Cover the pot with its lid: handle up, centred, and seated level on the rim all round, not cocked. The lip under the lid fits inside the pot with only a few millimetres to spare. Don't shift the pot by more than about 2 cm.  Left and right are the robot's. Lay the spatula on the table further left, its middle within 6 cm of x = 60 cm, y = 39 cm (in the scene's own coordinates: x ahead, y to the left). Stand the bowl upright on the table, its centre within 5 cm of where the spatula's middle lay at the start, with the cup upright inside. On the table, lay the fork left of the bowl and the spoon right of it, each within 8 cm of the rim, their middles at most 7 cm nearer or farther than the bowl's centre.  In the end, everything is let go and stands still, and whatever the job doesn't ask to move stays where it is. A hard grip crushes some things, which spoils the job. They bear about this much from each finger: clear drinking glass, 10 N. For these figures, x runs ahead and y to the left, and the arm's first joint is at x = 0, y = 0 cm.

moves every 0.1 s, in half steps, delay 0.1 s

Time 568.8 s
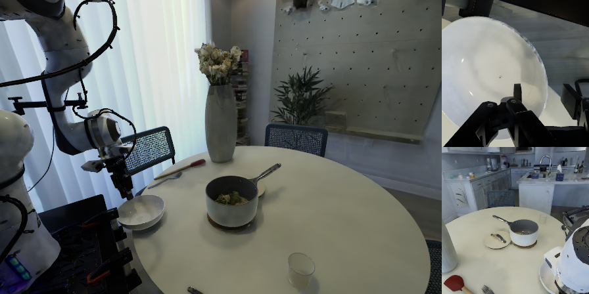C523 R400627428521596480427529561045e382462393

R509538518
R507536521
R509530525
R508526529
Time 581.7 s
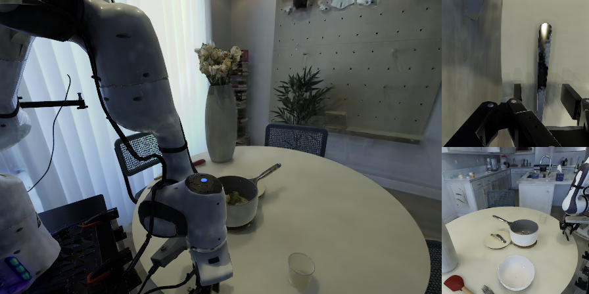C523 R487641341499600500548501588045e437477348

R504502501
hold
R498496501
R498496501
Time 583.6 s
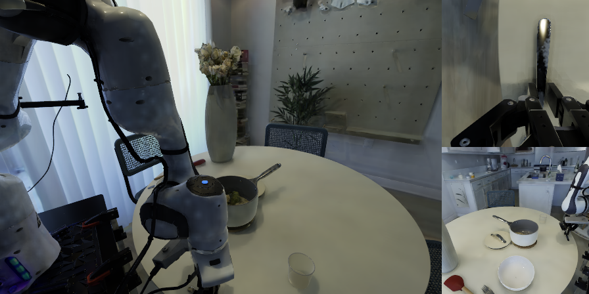C523 R487641341500600500549500587010e437477347

R500500500500500500490
R500500500500500500490
R500500500500500500490
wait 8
R498476505500494500490
R493450511500490500490
R464440549500476500490
R433438585501464502491
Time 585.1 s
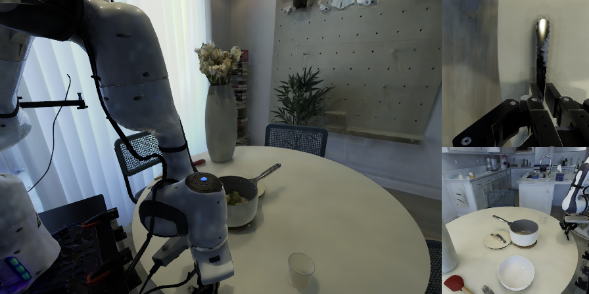C523 R487639342501600500547500588010e436475348

R401456622499452504490
R386470640499446503490
R383484643498438501490
R384490639499434498490
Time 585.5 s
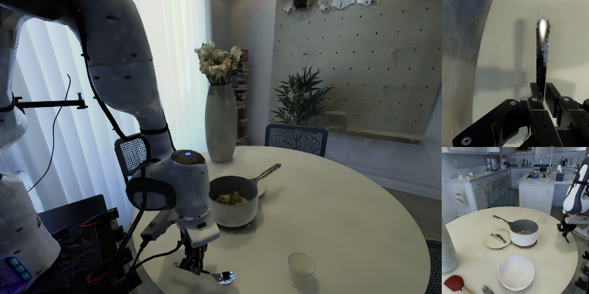C523 R473633362499600501525500597010e428468356

R389494635499430498490
R394494631499428498490
R399494633499428498491
R401492635499426496490
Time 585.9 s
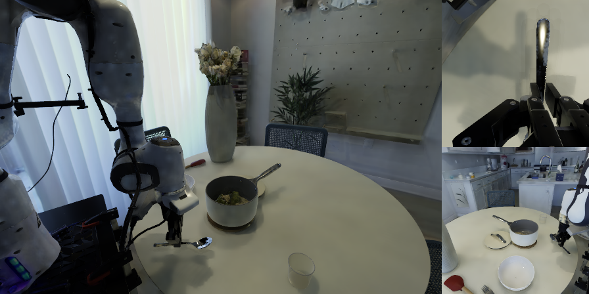C523 R455633384498600501492499600010e421466368

R419494643499424496490
R434496650499422496490
R479502645499426496490
R521506639499430496491
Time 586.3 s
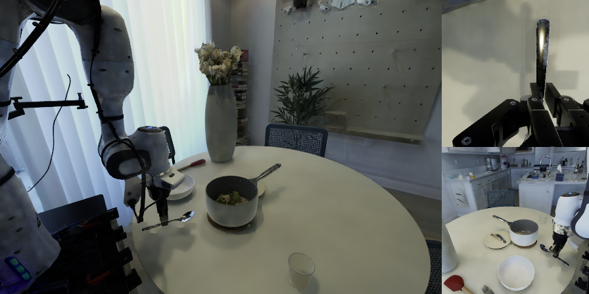C523 R441632408499600501457499590010e414465379

R564514615497444499491
R589522596496454499490
R589534571494466500491
R579542557494472502491
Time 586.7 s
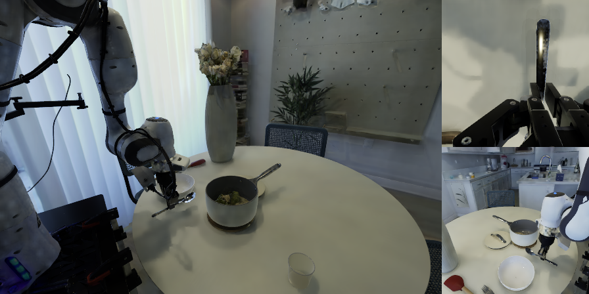C523 R448630424501600502438499578010e413467384

R558550539494476502491
R543554527496480501491
R529554515496484501491
R520550510496488501491
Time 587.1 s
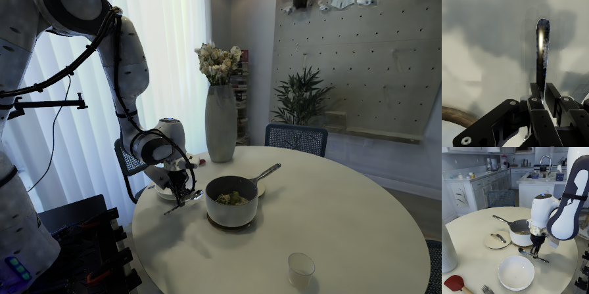C523 R453634428500600501432499574010e417472387

R517544507496490501491
R519538506498490501491
R518530504497492499491
R518524504499492498491
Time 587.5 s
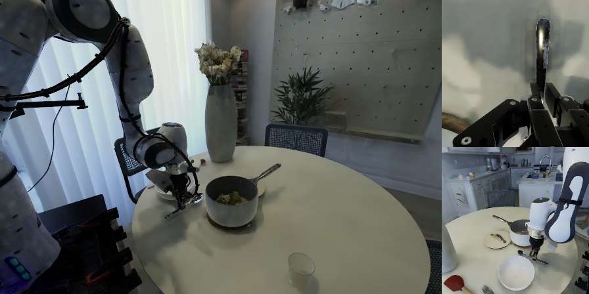C523 R453638429499600500432499573010e418474389

R517520505499492498491
R517518505499492498491
R517518505499492498514
R517518505499492498513
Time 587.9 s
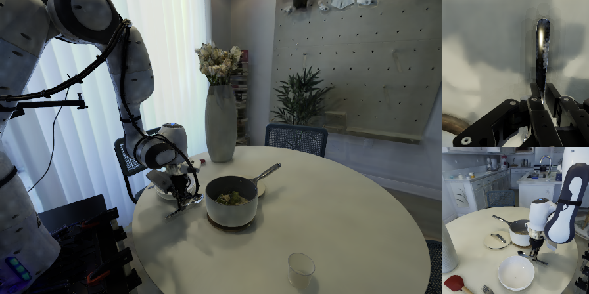C523 R454638429499600500431499573010e419475389

R516516503499494498512
R511514502
R507510502
R501504502
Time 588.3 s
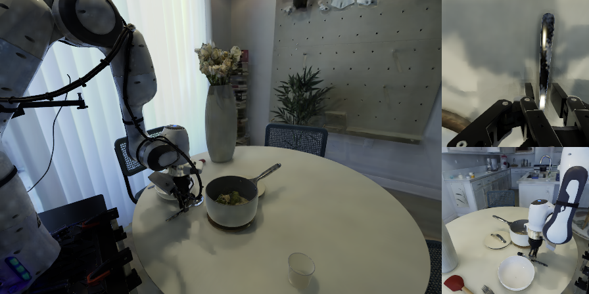C523 R456640429500600500429500571022e420477390

hold
R498496501
R498496501
R497496499
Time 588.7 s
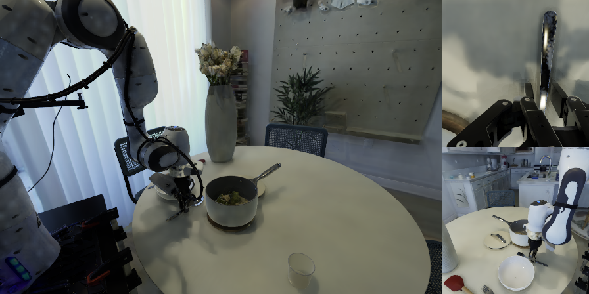C523 R456641429500600500429500570022e420478390

R499496498
R499496498
R499496498
R497496499
R497496499
R497496499
R497496499
R497496499
R497496499
R497496499
R497496497
R495498498
R495498498
R497500497
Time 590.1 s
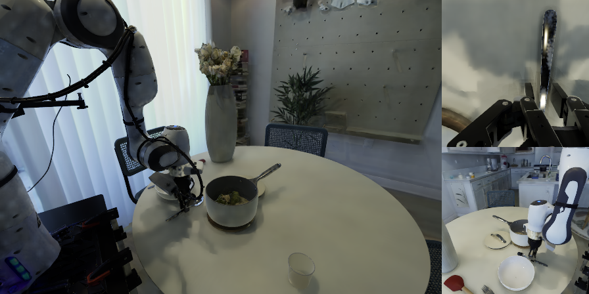C523 R456640429500600500429500570022e420477390

hold
hold
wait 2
R501474497
R501448491
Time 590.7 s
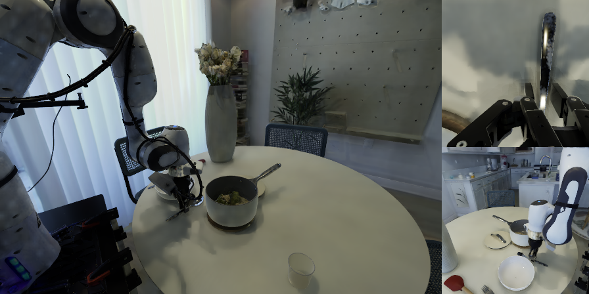C523 R456640429500600500429500571022e419476389

R505414454500506500500
R505390413499510503500
R519386366499518503500
R529390337499522503500
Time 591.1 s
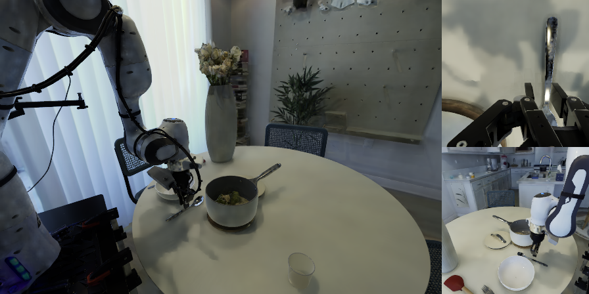C523 R457631424501600500432501574022e416470384

R550420323499524503540
R565448322499524504540
R587474331501528504540
R603490343501530502540
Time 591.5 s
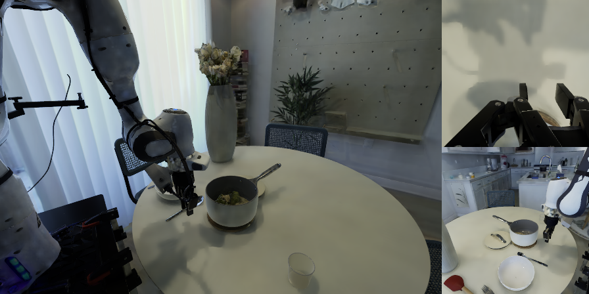C523 R468618395501600500447501585042e413460367

R625500361501530502540
R643504377501532502532
R666508399501530504523
R681514413501530504514
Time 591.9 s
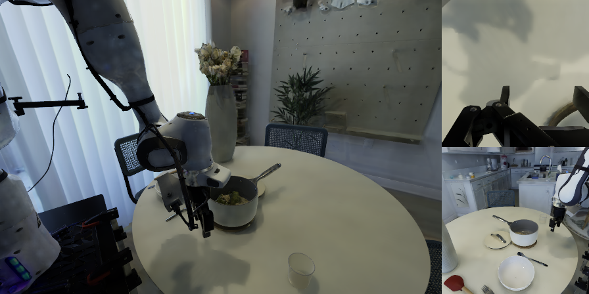C523 R485616373502600500465501594077e417461358

R693522428501528504505
R701528438501526504500
R707532450500524506500
R712534459500524506500
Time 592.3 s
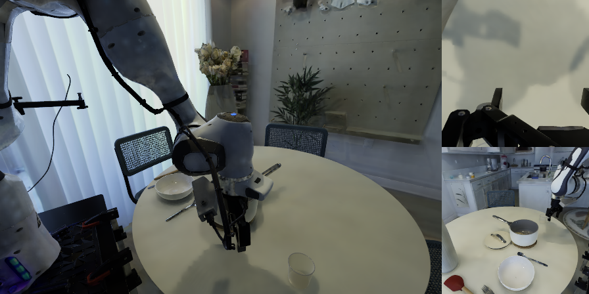C523 R511614362502600500480501598083e427468356

R701538469501520504500
R686542475501516504500
R655550481501514504500
R628554484501512504500
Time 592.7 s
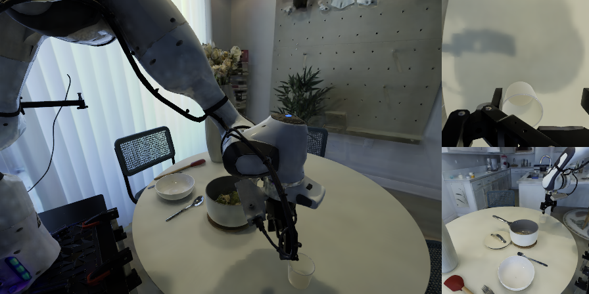C523 R536614357501600500490501599083e438480355

R594562490501510504500
R566566494501508504500
R541564496
R527558497
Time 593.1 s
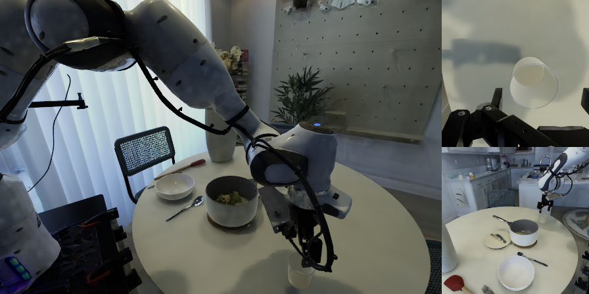C523 R546620356501600500494500600083e445489355

R518550498
R516542497
R514534497
R514528497
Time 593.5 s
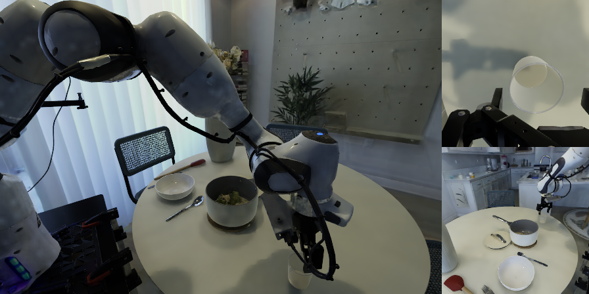C523 R546624356500600499495501600083e447493355

R511524496
R511522496
R509522497
R509524497
